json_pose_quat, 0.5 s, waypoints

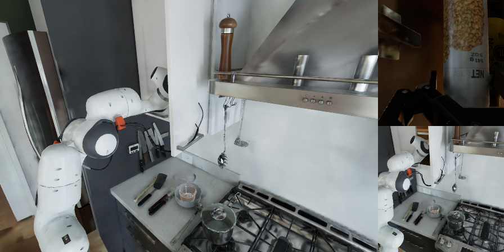R 801 80 670, 86 -28 -43, 30 95 0, 74. Camera 23 -592 889, 64 68 -36, 73 -68 0
{"arm": {"position": [0.801, 0.080, 0.670], "rotation": [0.526, 0.129, 0.836, -0.084], "gripper": 0.074}}

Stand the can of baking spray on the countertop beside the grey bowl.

{"arm": {"position": [0.806, 0.078, 0.670], "rotation": [0.527, 0.130, 0.835, -0.085]}}
